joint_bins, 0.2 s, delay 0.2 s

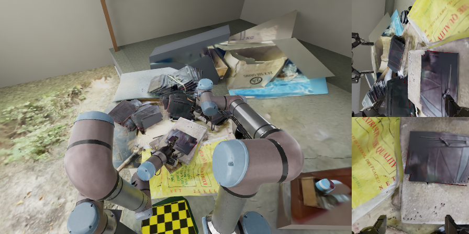R joints 96 -75 94 -113 -93 34, 588 -171 212, 9 -5 -99, 46 89 0, 87. L joints 16 -69 146 -223 -49 -113, 423 -9 168, 81 -42 -42, -37 20 -91, 88. Camera -101 -26 963, 69 2 -73, 4 -100 1

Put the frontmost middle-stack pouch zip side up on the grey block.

128 128 128 128 128 128 255 128 128 128 128 128 128 254
